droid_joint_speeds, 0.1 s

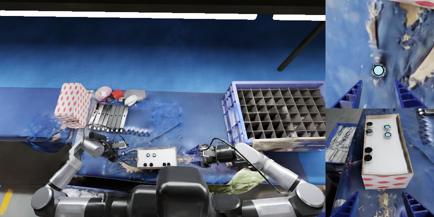R joints -40 -100 46 -128 32 -44 5, 252 -115 164, -3 85 -53, 100 4 0, 59. L joints 0 83 -1 -120 91 71 138, 284 313 41, 9 -33 -94, -97 -26 0, 44. Camera 77 27 1132, 44 2 -90, 3 -100 -1

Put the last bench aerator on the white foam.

[0.00, 0.00, 0.00, 0.00, 0.00, 0.00, 0.00, 0.44, -0.25, -0.20, -0.36, 0.08, -0.26, -0.02, -0.04, 0.61]
